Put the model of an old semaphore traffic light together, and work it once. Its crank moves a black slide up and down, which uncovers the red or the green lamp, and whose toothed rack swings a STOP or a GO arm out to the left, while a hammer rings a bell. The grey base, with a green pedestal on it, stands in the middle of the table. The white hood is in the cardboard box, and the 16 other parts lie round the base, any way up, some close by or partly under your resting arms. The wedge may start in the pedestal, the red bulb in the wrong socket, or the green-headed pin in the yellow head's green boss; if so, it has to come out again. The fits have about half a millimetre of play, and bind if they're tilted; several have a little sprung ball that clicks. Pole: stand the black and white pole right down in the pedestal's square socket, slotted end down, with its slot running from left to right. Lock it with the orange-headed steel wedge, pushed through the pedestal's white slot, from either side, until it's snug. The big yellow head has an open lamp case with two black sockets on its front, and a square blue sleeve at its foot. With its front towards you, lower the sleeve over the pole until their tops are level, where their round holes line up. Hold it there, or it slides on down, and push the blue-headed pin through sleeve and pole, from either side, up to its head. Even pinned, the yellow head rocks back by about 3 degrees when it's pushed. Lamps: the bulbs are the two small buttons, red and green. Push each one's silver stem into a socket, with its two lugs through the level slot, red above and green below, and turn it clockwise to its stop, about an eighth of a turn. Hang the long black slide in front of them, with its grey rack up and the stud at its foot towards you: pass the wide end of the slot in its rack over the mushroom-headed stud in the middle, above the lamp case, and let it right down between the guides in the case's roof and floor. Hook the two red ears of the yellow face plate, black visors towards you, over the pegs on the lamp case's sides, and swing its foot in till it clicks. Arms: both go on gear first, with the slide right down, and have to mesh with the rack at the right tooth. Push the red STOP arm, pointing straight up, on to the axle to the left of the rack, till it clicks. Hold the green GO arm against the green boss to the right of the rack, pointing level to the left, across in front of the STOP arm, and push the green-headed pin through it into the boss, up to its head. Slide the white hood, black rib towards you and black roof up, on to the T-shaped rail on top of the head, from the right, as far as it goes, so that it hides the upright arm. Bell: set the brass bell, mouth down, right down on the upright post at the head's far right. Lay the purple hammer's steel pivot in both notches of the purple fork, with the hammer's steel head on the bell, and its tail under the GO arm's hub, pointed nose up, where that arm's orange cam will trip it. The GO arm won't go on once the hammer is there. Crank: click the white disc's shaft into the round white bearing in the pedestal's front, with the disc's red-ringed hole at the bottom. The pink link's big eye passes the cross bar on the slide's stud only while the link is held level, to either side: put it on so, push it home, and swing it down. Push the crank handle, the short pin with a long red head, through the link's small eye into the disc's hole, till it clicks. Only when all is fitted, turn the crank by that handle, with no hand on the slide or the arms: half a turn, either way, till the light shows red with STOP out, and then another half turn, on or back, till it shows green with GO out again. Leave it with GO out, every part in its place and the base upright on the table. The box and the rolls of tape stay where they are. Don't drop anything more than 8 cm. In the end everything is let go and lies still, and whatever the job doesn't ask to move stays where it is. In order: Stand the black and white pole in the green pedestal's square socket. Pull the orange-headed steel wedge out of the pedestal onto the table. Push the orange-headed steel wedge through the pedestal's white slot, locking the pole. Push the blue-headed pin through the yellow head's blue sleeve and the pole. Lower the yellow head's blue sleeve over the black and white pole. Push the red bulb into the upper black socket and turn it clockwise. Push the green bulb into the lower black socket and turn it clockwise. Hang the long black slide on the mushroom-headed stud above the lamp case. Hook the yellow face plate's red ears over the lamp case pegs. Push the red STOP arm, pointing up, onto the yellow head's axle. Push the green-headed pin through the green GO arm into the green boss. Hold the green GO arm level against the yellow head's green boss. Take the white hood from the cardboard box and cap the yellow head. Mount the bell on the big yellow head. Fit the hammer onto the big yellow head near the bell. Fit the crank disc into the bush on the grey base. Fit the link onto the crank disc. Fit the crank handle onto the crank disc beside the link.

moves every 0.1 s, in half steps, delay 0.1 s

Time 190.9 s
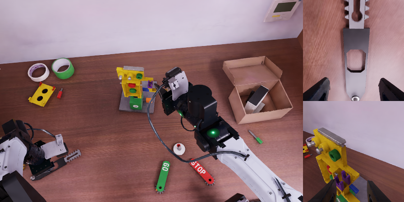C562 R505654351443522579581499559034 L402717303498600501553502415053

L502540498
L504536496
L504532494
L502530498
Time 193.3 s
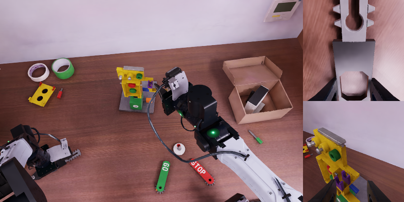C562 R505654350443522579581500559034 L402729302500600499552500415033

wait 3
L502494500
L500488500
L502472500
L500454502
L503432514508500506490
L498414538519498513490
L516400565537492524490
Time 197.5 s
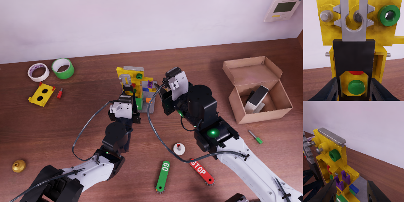C562 R505654350443522579581500559034 L480675352511500599599498489033

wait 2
L504498500
L508498500500502502490
L510498501
L510500501
L508502498
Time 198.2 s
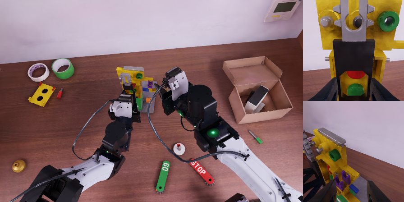C562 R505654350443522579581500559034 L480674353511499599599498489033

L506506498
L504508498
L504506498
L502506502
L502506506
L502502508
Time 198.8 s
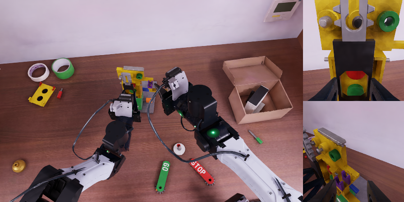C562 R505654350443522579581500559034 L480674353511500599599498489033

L502504508
L502504504
L504506502
L502506502
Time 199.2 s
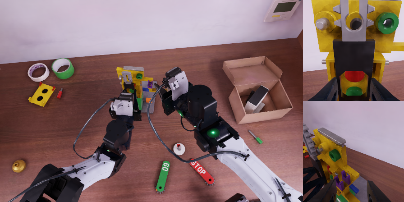C562 R505654350443522579581500559034 L481674354512500599599498488033

L502504502
hold
hold
hold
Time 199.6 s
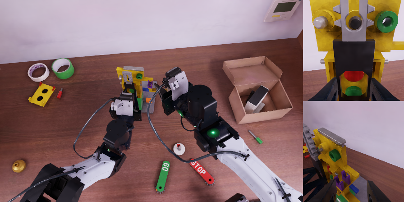C562 R505654350443522579581500559034 L481674354512500599599498488033

hold
L498502502
L498500504
L498500508
L499500510
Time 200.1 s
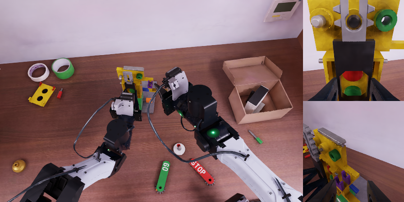C562 R505654350443522579581500559034 L481674354513500599599498487033

L500500508
L500500504
hold
hold
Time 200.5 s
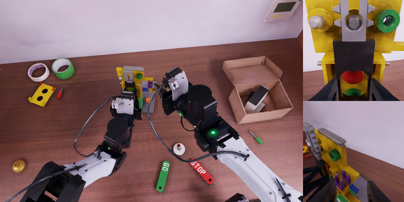C562 R505654350443522579581500559034 L481674355513500599599499487033

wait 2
L498500504
L500500506
L500498508500500502490
L501498510
L501496510498500502490
L501496510
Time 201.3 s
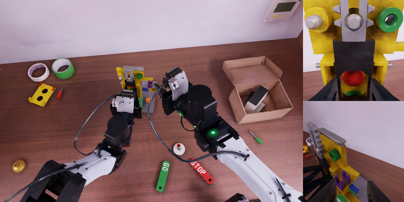C562 R505654350443522579581500559034 L482675357512502599599500488033

L500496506
hold
hold
hold
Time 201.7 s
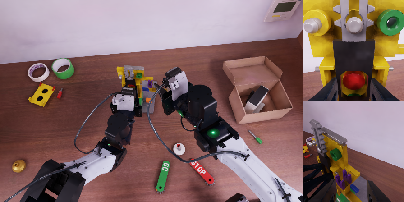C562 R505654350443522579581500559034 L482674358513502599599500487033

L500502502500498500509
L500504502502498498500
L498506502
L498506502
L498506500
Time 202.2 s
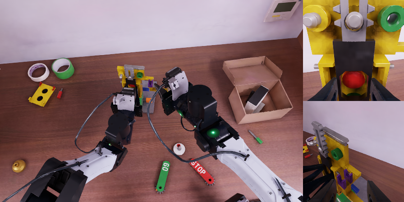C562 R505654350443522579581500559034 L482675358513501599599500487034

L496506500
L496504498
L496502498
L496502498
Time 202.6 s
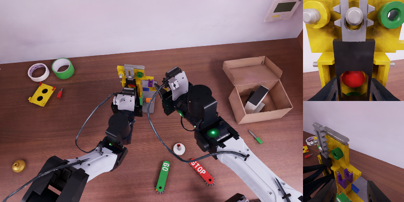C562 R505654350443522579581500559034 L482675359513501599599500488034

L496502498
L496502498
L496502498
L498504498
L498504498
L498504498
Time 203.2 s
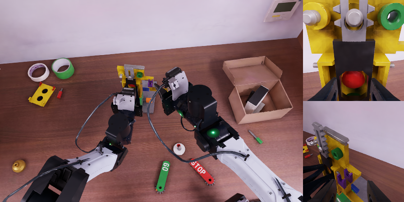C562 R505654350443522579581500559034 L482675359512500599599499488034

L498504498
L498504498
L498504498
L498504498
L498504498
L498504498
L498504498
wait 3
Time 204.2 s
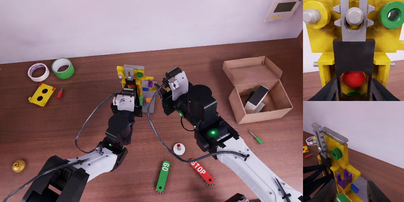C562 R505654350443522579581500559034 L482676358512501599599500488034

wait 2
L500502500
L498504500
L498508500
L498510500
L500514502
L500518502
L500524502
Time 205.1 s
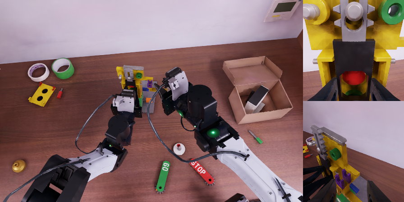C562 R505654350443522579581500559034 L482677358512500599599499488034

L500524502
L500520502
L500518502
L500516502
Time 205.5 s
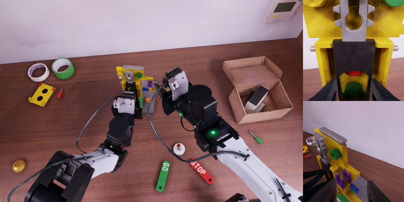C562 R505654350443522579581500559034 L481680358512500599599499488034

L500518502
L500520502
L500520502
L500516502
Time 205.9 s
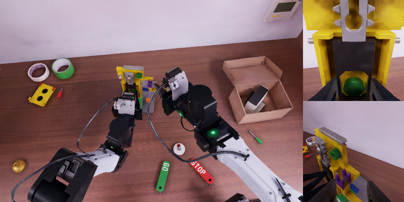C562 R505654350443522579581500559034 L481682358512500599599499488034

L500510502
L500504502
hold
hold
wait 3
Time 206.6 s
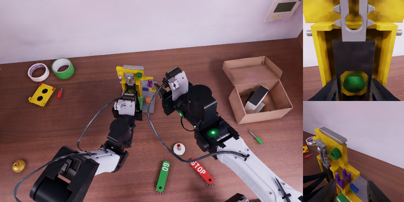C562 R505654350443522579581500559034 L481683358512501599599500488034

hold
hold
hold
L502498500502500500514
L502498498500502500508
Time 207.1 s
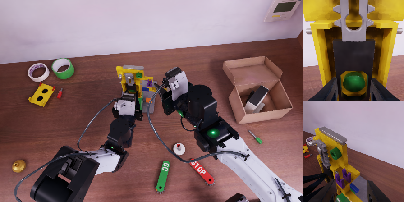C562 R505654350443522579581500559034 L481683358512501599599499488040

L504498496
L504496496
L504496496
L504496496
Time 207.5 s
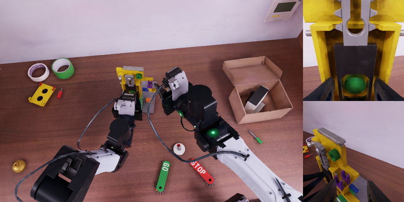C562 R505654350443522579581500559034 L481684358512501599599499488042

L503494490
L503494486
L500494472
L500490460
L497482448
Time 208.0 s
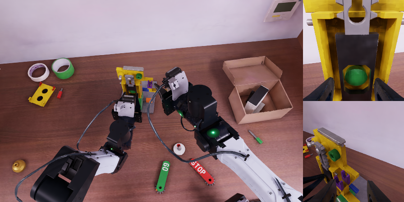C562 R505654350443522579581500559034 L480686356512504599599501488042

L498474442
L481458453504494500540
L460444467502488504540
L431422486500480508528
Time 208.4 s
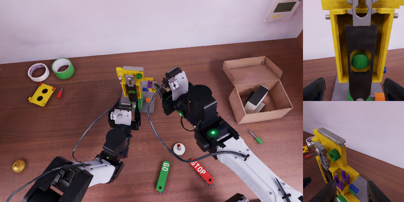C562 R505654350443522579581500559034 L478684349511505599599501489072

L410406496497476512509
L395402508497474516505
L401388516499478518500
L422412535497490520500
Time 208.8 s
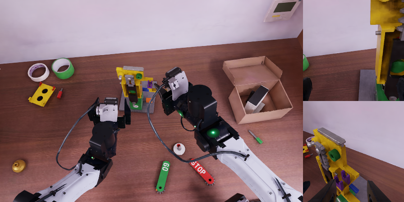C562 R505654350443522579581500559034 L460676349494516598599510504090

L439440550493500522500
L459466556489508523500
L464488560485514523500
L464500562483516521500
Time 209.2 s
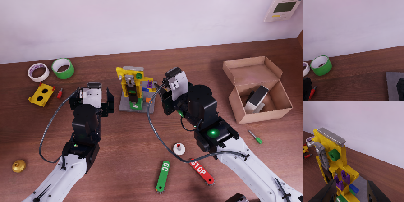C562 R505654350443522579581500559034 L447672357488525596598521506090

L462502564483518521500
L479494549489518515500
L475494545489518513500
L465496544487518511500
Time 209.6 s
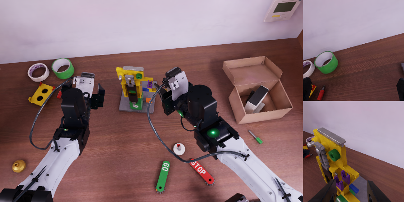C562 R505654350443522579581500559034 L439677365490536593596528499090

L451502549485518513500
L467496540489518509500
L466496534492520507500
L460498534492520505500
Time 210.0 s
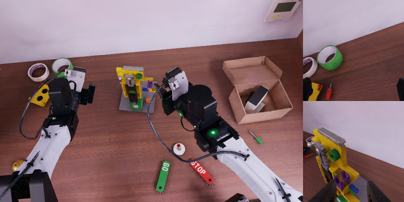C562 R505654350443522579581500559034 L430681371493546589595531492090

L444504535490518505500
L460502530492518505500
L462500526494518504500
L454498523494520502500
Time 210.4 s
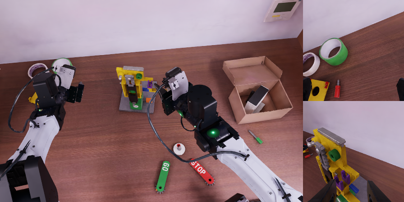C562 R505654350443522579581500559034 L419686374496553584594530486090

L441502522492518500500
L455498519496518502500
L457498515498518500500
L453500511498520498500
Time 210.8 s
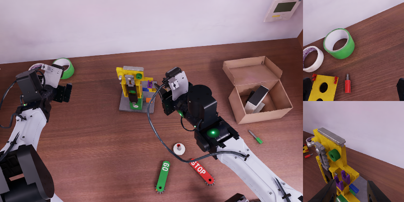C562 R505654350443522579581500559034 L408690376500559581594527480090

L437504510496518496500
L453500509498516496500
L459502508498518496500
L458506505498518494500
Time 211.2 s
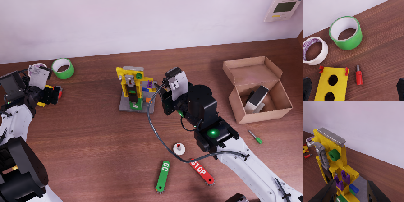C562 R505654350443522579581500559034 L396694375505564577595521476090

L444514505496518492500
L458508503498514494500
L464514504498514494500
L466518502496516492500
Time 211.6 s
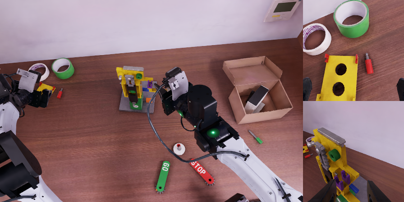C562 R505654350443522579581500559034 L386700373511568572595514473090

L456528501495514490500
L466520500498512492500
L476518505500512492500
L485512511502512492500
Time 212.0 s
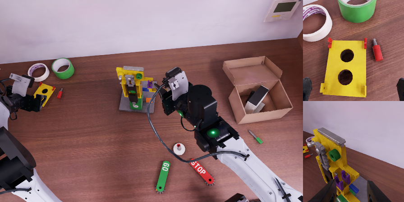C562 R505654350443522579581500559034 L378708371517572567595505470090

L485514513502512494500
L485518509500510494500
L490512507502508494500
L495500510504508496500
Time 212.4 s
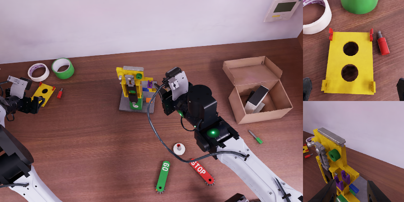C562 R505654350443522579581500559034 L375713371521573565595501469090

L503494514506508498500
L507494518506508500500
L509498521506508498500
L509502523504508498500
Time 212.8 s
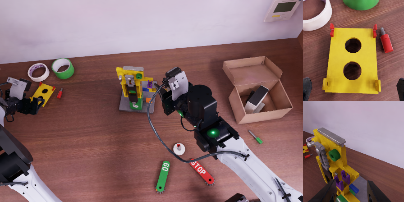C562 R505654350443522579581500559034 L374715371522573565595499468090

L512502525504508498500
L513498523504508500500
L513492517506508500500
L513488515506506500500
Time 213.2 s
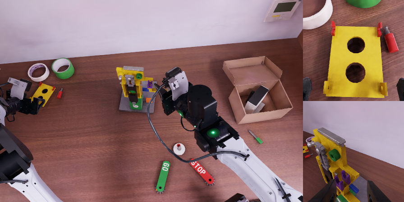C562 R505654350443522579581500559034 L373717372523573564595499468090

L513488515506506500500
L513488515506506500500
L513488513504506498500
L513488513504506500500
L511490513504506500500
L509496509
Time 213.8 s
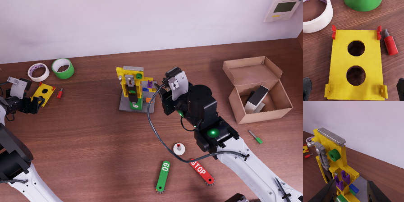C562 R505654350443522579581500559034 L374716373523572565594499467090

L506498504
hold
L500504498
hold
